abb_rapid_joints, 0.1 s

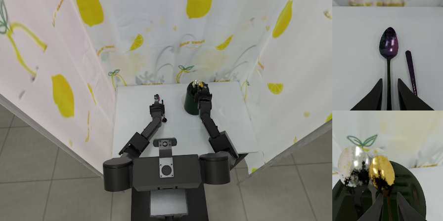R joints -26 24 22 -103 -19 -31 53, 555 -254 213, 92 -8 -38, -9 -100 -3, 18. L joints 30 -2 -43 73 17 40 -47, 567 43 39, 76 0 -65, 0 -100 1, 21. Camera -198 -1 1287, 50 -1 -87, -5 -100 -2
T_ROB_R: MoveAbsJ [-25.8,24.0,22.0,-103.3,-18.8,-30.9,52.9], vmax, fine, tool0;
T_ROB_R: g_MoveTo 18.4;
T_ROB_L: MoveAbsJ [30.3,-1.5,-42.7,73.5,17.1,40.2,-47.3], vmax, fine, tool0;
T_ROB_L: g_MoveTo 20.8;

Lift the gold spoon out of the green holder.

T_ROB_R: MoveAbsJ [-25.4,25.9,21.3,-103.3,-19.8,-29.8,51.7], vmax, fine, tool0;
T_ROB_R: g_MoveTo 17.9;
T_ROB_L: g_MoveTo 21.9;
